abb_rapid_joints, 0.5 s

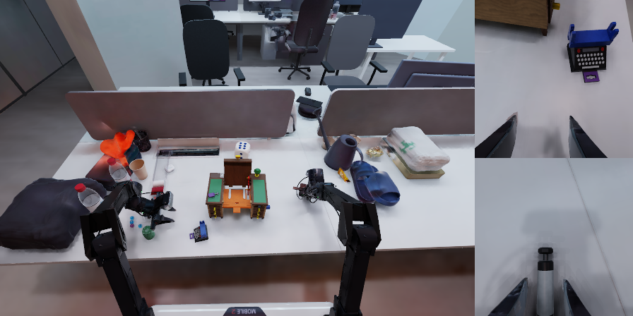R joints -2 121 83 -18 8 12, 519 -344 15, 52 -16 -84, -28 -96 1, 32. L joints 17 118 89 -70 44 106, 374 291 68, 6 -71 -70, -99 -10 3, 49. Camera -57 29 865, 69 -2 -72, -2 -100 1
T_ROB_R: MoveAbsJ [-2.3,121.1,82.6,-17.6,8.2,11.7], vmax, fine, tool0;
T_ROB_R: g_MoveTo 31.9;
T_ROB_L: MoveAbsJ [17.5,118.5,88.7,-70.2,44.2,105.6], vmax, fine, tool0;
T_ROB_L: g_MoveTo 48.7;

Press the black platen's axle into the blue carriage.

T_ROB_R: MoveAbsJ [-2.5,121.2,82.4,-17.2,7.6,11.4], vmax, fine, tool0;
T_ROB_R: g_MoveTo 0.0;
T_ROB_L: g_MoveTo 48.8;
